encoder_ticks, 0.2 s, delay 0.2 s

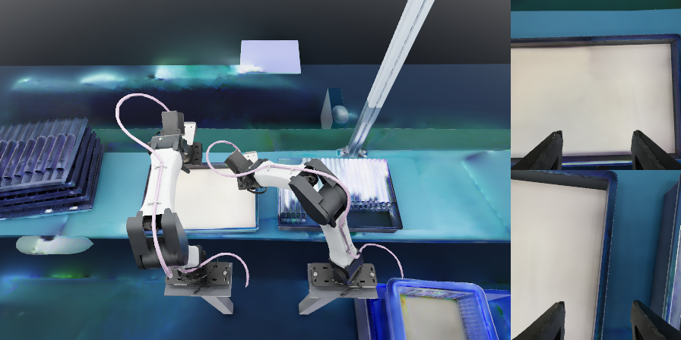R joints 48 118 75 -26 20 36, 341 65 202, 48 3 -88, 14 -99 5, 39. L joints 7 79 69 -51 3 6, 337 259 368, 48 -1 -88, 0 -100 1, 41. Camera -185 26 1155, 51 2 -86, 2 -100 -2
2594,3389,2901,1750,2272,2455,39,2123,2945,2827,1470,2087,2112,41

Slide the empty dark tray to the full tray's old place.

2593,3384,2911,1689,2240,2519,40,2123,2945,2827,1470,2087,2112,41
